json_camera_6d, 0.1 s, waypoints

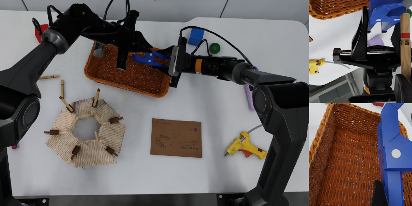R 12 -139 853, -87 -18 46, 22 -98 3, 44. L -22 -155 749, 71 19 68, 23 -97 3, 6. Camera 862, 7 -38 -92
{"right": {"position": [0.012, -0.139, 0.853], "rotation": [-0.445, -0.126, -0.887, 0.217, -0.976, 0.030], "gripper": 0.044}, "left": {"position": [-0.022, -0.155, 0.749], "rotation": [-0.664, -0.137, 0.735, 0.232, -0.972, 0.028], "gripper": 0.006}}

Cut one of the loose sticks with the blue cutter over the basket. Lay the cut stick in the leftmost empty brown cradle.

{"right": {"position": [0.013, -0.139, 0.853], "rotation": [-0.444, -0.125, -0.887, 0.215, -0.976, 0.030], "gripper": 0.042}, "left": {"position": [-0.026, -0.152, 0.768], "rotation": [-0.668, -0.131, 0.733, 0.232, -0.972, 0.039], "gripper": 0.000}}
